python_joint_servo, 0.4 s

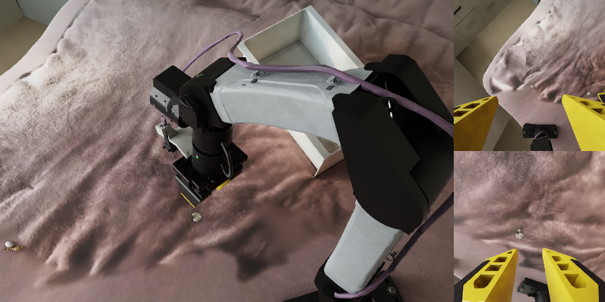R joints 31 91 62 -59 -3 6, 231 -78 81, 0 7 -100, 43 -90 -7, 36. L joints 12 77 101 -85 5 11, 273 275 321, 49 2 -87, 0 -100 -2, 94. Camera -130 5 706, 56 -18 -81, -29 -96 1
right.servo_j([0.549, 1.594, 1.080, -1.021, -0.060, 0.104])
right.gripper.move(0.036)
left.servo_j([0.215, 1.349, 1.757, -1.478, 0.088, 0.189])
left.gripper.move(0.094)

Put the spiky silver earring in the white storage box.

right.servo_j([0.626, 1.654, 1.064, -0.966, -0.074, 0.198])
